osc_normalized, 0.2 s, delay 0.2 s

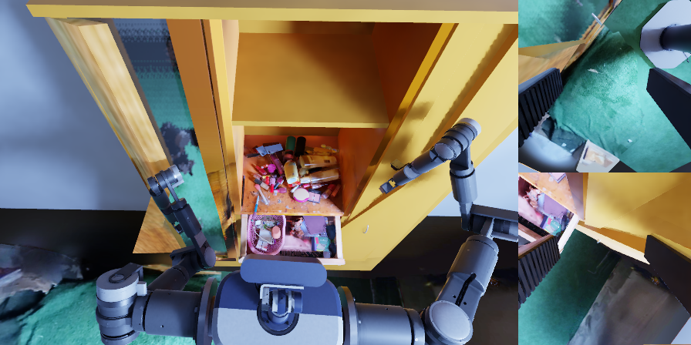R 471 -386 339, 30 2 -95, 59 -79 16, 75. L 390 411 53, 2 0 -100, -71 -70 -2, 75. Camera -128 37 1254, 56 3 -83, 7 -100 1

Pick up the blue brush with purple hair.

[-0.003, -0.003, 0.005, 0.000, 0.000, 0.000, 0.11, 0.000, -0.001, 0.018, 0.000, 0.000, 0.000, 0.30]
